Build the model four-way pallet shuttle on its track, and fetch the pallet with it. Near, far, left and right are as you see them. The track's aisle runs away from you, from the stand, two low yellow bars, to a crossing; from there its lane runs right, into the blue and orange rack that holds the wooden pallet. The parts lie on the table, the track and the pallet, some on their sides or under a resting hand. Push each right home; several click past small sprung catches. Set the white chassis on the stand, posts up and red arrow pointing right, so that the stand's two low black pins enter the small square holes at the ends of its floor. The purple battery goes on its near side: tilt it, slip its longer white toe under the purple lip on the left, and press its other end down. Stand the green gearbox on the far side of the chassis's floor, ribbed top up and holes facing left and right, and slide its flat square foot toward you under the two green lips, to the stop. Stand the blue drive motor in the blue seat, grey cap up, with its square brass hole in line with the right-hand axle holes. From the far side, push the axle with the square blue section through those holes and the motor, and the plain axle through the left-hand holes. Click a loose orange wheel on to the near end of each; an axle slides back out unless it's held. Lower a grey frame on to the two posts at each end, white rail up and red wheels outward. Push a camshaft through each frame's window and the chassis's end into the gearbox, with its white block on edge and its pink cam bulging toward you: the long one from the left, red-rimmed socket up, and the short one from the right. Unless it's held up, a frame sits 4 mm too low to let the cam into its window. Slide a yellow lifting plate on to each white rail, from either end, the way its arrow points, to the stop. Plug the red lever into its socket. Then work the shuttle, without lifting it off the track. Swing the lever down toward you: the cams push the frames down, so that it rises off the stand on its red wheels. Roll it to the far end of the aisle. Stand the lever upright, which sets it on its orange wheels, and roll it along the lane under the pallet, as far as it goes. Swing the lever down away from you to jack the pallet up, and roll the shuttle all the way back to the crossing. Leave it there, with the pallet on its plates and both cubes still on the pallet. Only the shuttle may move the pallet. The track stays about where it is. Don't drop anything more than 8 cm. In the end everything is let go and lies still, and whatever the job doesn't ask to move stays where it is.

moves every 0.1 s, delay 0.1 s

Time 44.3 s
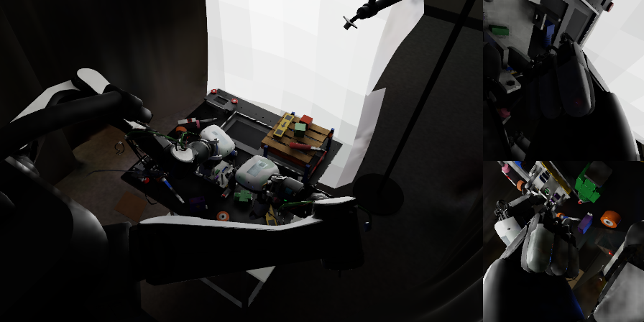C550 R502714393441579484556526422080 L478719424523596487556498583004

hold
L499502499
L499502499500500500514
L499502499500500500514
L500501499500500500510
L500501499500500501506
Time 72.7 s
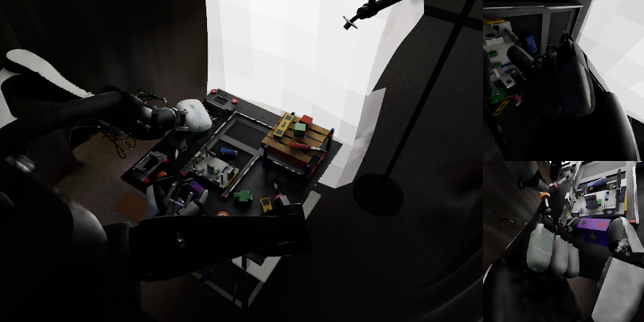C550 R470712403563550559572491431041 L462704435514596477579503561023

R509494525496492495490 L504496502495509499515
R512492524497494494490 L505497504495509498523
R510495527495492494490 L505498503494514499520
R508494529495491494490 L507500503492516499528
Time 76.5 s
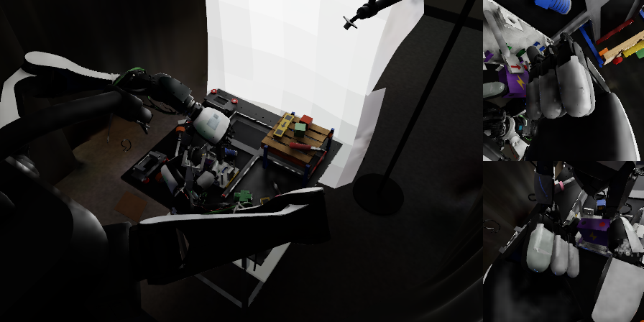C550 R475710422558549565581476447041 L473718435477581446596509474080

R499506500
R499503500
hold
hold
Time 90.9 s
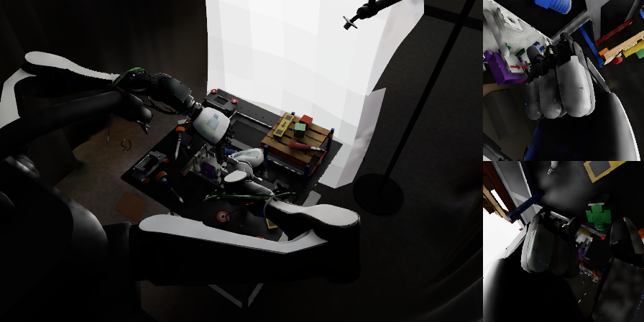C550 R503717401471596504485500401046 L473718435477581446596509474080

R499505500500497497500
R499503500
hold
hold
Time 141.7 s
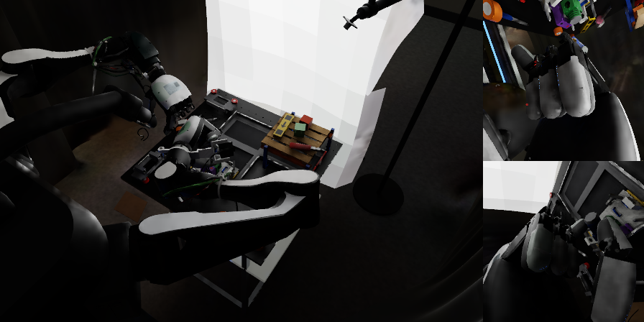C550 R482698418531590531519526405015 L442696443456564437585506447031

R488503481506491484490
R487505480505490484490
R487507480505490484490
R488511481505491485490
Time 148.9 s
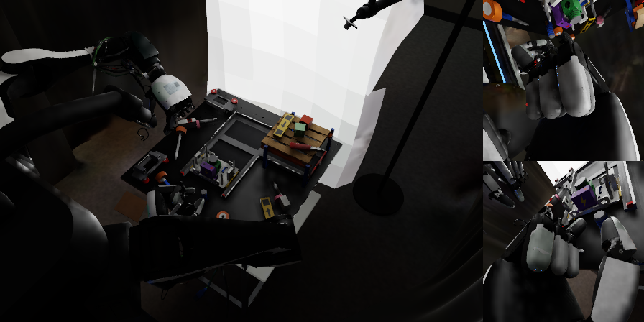C550 R469715396560553560561518423023 L442696443456564437585507447031

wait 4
R502497501494499505507
R504494502488498511507
R506490503487497513510
R508489504487497512509
R510491504486498512511
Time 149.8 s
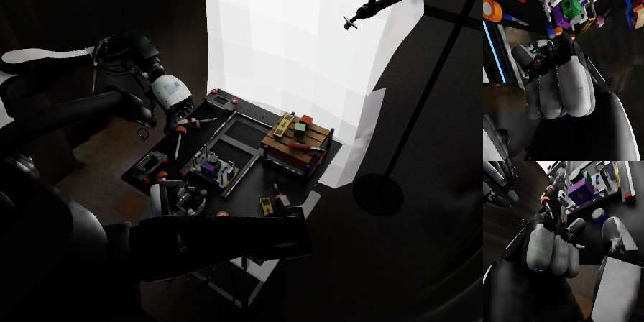C550 R470714396547573550561515422027 L442696443456564437585507447031

R510491504486498512510
R511491504487498512511
R511492504487498512509
R513493504487498511511
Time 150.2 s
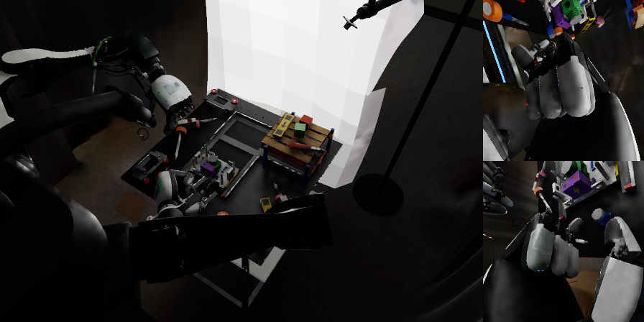C550 R471713397528589535561512421034 L442696443456564437585507447031

R513493504487498511510
R513494504486498511512
R513495505487498511510
R513496505487498512511
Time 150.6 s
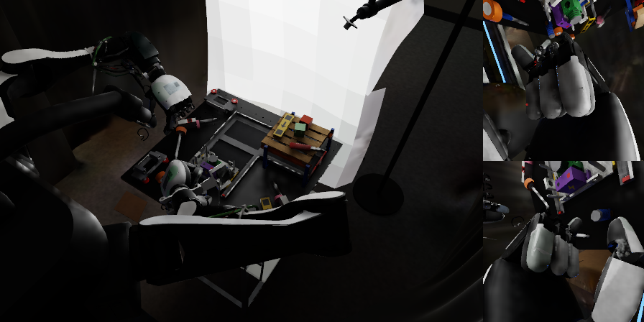C550 R472711398509598517562508422041 L442696443456564437585507447031

R514497505487498511509
R513498505487499511507
R511499505486499513506
R509500504486498513506
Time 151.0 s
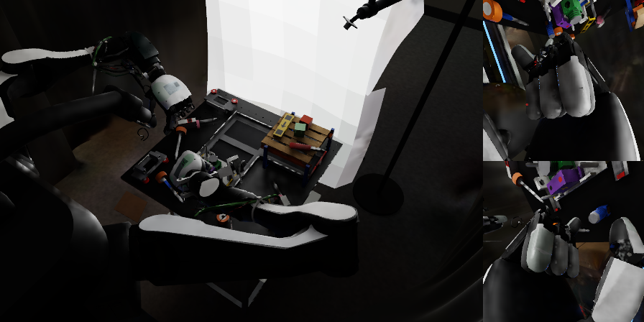C550 R475711399491600497563504422044 L442696443456564437585507447031

R509501505487497513505
R508502505486498514505
R505503504485499516505
R505504505487497514505
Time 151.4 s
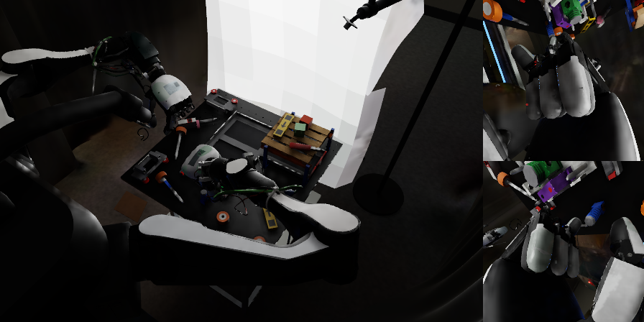C550 R479712400473594478564501423045 L442696443456564437585507447031

R503505504486497514505
R500503503491498509505
R498501503497498503500
R496499501
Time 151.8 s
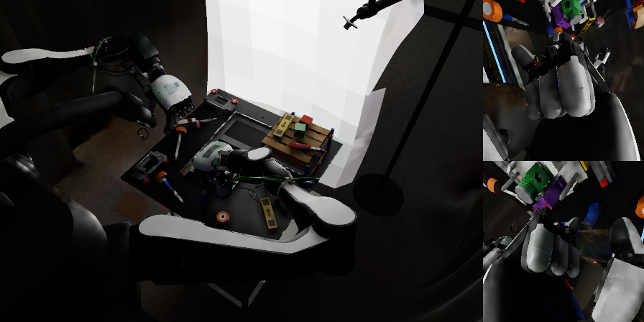C550 R481714401463587467565499424045 L442696443456564437585507447031

R496499500
R498499500
R498499501
R498500501
R498500500
R499500500
R499499500
R494502502501501501479
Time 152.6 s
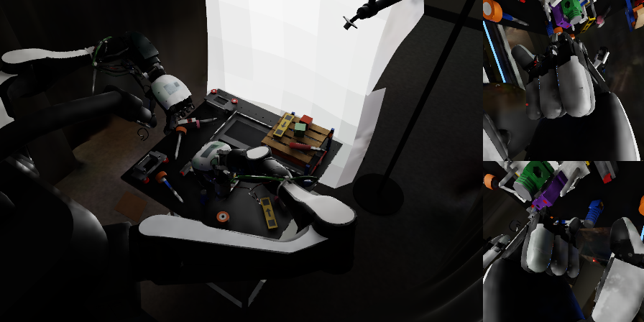C550 R480714401463586466566499425045 L442696443456564437585507447031

R489505503501503501479
R486507501499504501486
R485507500499502501495
R489504501
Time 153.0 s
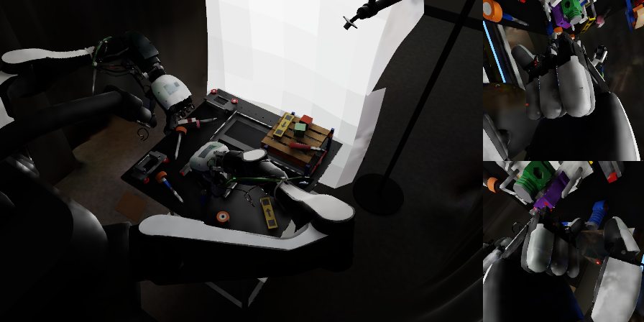C550 R477715402461587469562500422030 L442696443456564437585507447031

R493505500
R495506499
R495506498
R496507498
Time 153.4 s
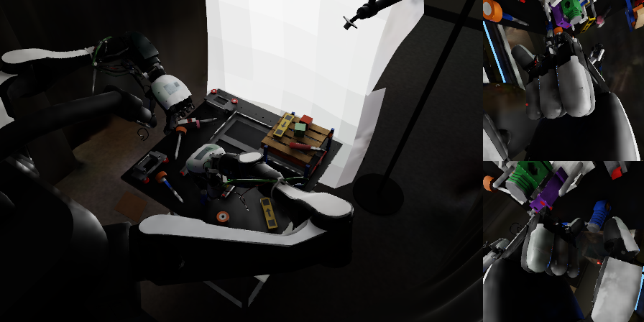C550 R475717402460586469562500422030 L442696443456564437585507447031

R496507498
R496506498
R497503499500501501471
R498502500500501501471
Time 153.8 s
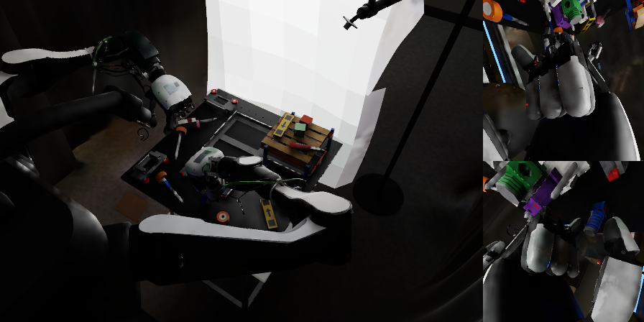C550 R475719402460587469562501422018 L442696443456564437585507447031

R498501500499501501484
R498500499499500500486
R498500499500499500486
R498501500500499500486
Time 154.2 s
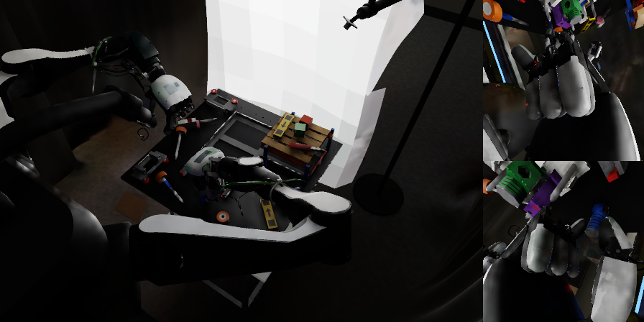C550 R475719402460586469562501421017 L442696443456564437585507447031

hold
R498500500
R498500500
R498500499
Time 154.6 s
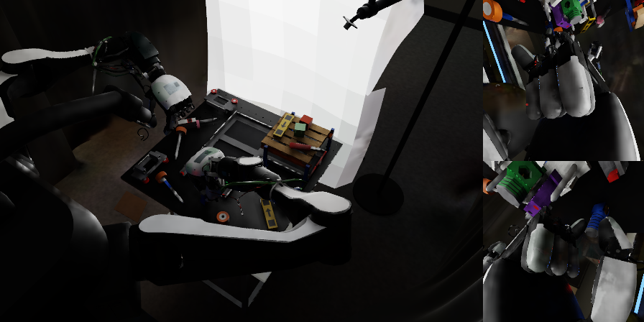C550 R475719402460586469562501421017 L442696443456564437585507447031

R498500500
R498500500
R498501500
R498501500
R498500499
R498500499
R498500499
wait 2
R499488500
R499476500
R501480503503499499490
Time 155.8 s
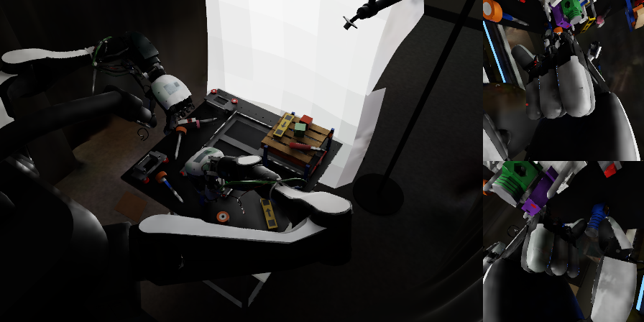C550 R473716401458584467561499421017 L442696443456564437585507447031

R504491503504499498490
R503498501
hold
hold
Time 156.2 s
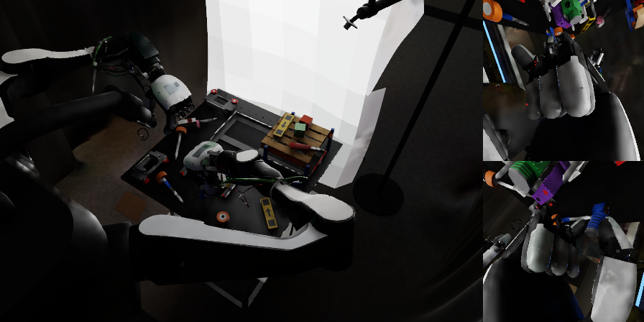C550 R474714401460586469562501422017 L442696443456564437585507447031

hold
R502485502503505501490 L500500499500500500540
R504470505506510501490 L500500500500500500540
R505467506507511501490 L500500500500500500538
R509468509508514500490 L500500500500500500526
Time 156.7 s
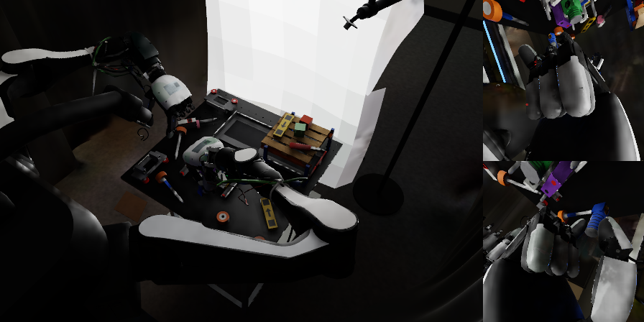C550 R474706402456587477555506416017 L442696443456564437584506447062

R510468510508518501490 L500500500500500500517
R511475512508516500490 L500500500500500500511
R512483511506514500490 L500500500500500500507
R509491508503511500490 L500500500500500500506
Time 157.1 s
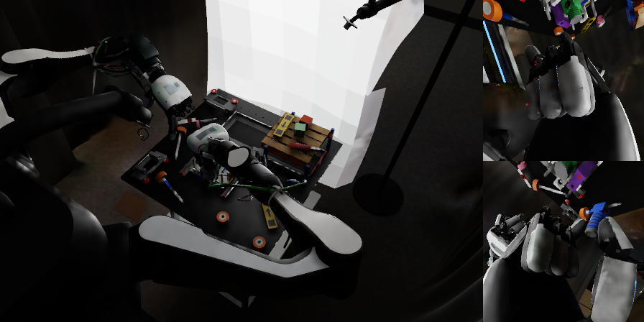C550 R477697406450586494535514407017 L442696443456564437584506447074

R506495506503509501490 L500500500500500500505
R502498503501505501490
hold
hold
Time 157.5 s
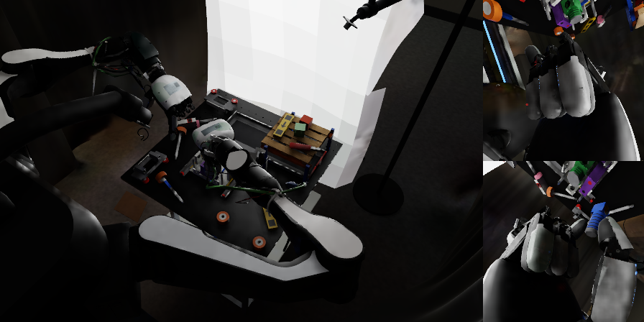C550 R479695408448586500528517406017 L442696443456564437584506447075

hold
hold
R503486504503507502490 L500500501
R506473508506513505490 L499500502
R507477511505519507490
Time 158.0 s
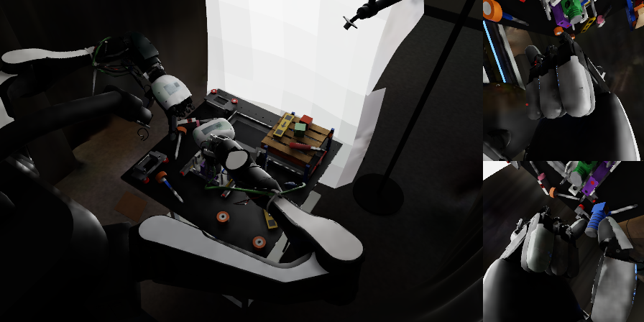C550 R480691409448585508521522405017 L442696443456564437584506447075

R508487512502521508490
R508500513500519507490
R507507513498518506490
R507512514496518504490
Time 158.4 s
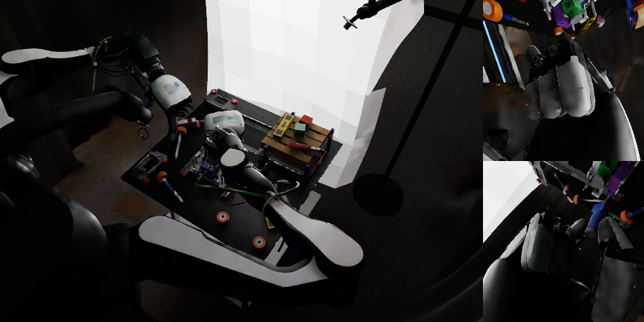C550 R484689414444579524491523403017 L442696443456564437584507447075

R505513515495518504490
R504515516494518503490
R503516516493518502490
R502521515491516501490
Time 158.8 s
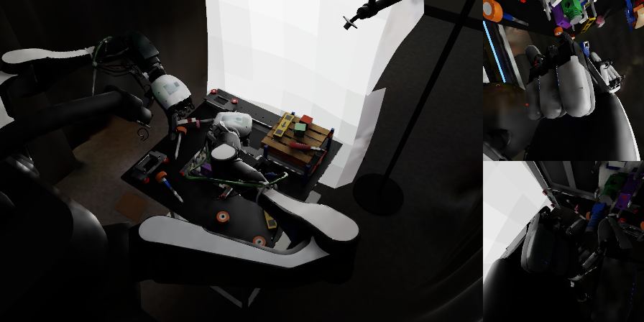C550 R489695419449580532465515408017 L442696443456564437584507447075

R500524515490514500490
R497516510493508500490
R495515507495505500490
R497516506495504499490
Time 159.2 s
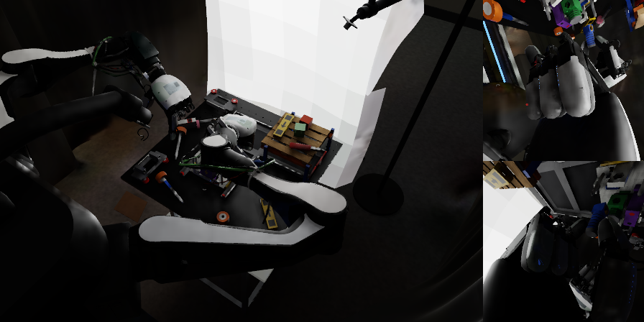C550 R490701423454583531452506413017 L442696443456564437584507447075

R499517505494505499490
R497511504496503500490
R497509503498501500490
R498509503498501499490
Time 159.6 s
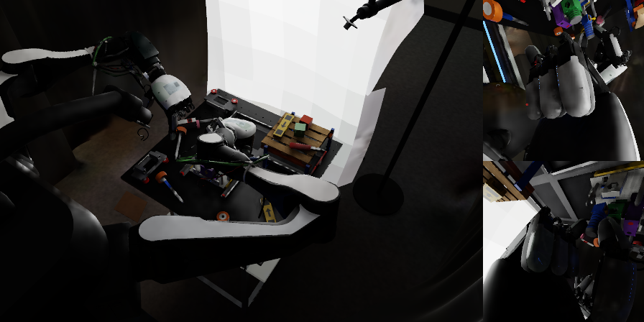C550 R490706424456585528447501415017 L442696443456564437584507447075

R500509503497502499490
R499508503497502499490
R498507503
R498508503498501500490
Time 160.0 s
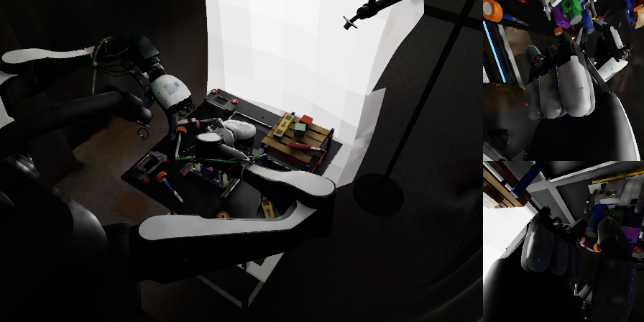C550 R490710424458587527445499416017 L442696443456564437584507447075

R499507502498501500490
R499504501
R499501501
hold
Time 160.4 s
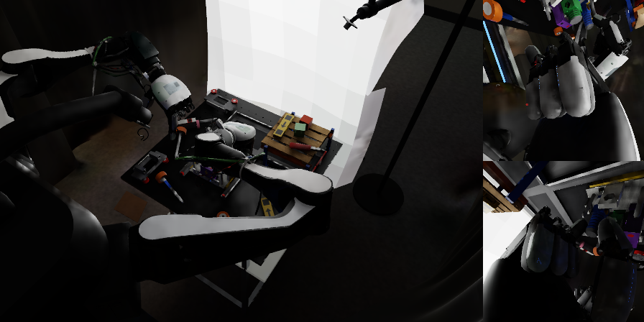C550 R490711425458587526444497417017 L442696443456564437584507447075

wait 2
R498502501500501500490
R498504502499501499490
R498506502
R497506501
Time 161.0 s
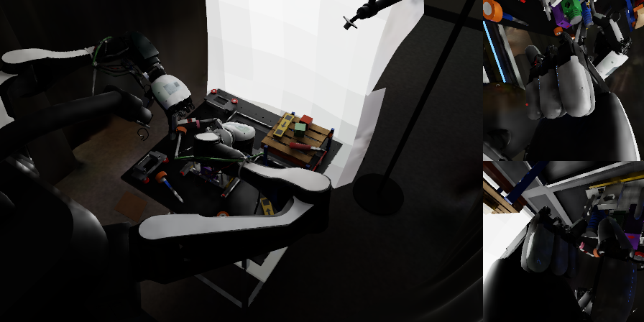C550 R490712425459588525443497418017 L442696443456564437584507447075

R498506500
R499506501
R500506501
R500506500
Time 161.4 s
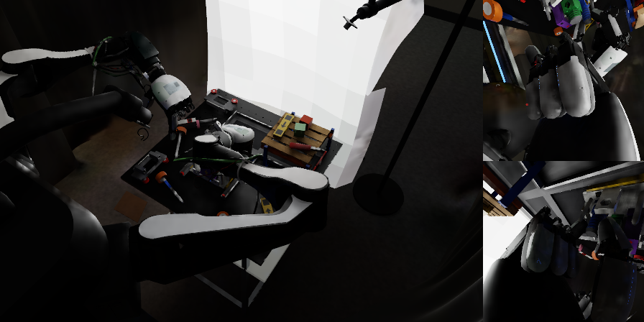C550 R490714425460588525443498418017 L442696443456564437584507447075

R500508500
R500500500
R500500500500500500490
hold
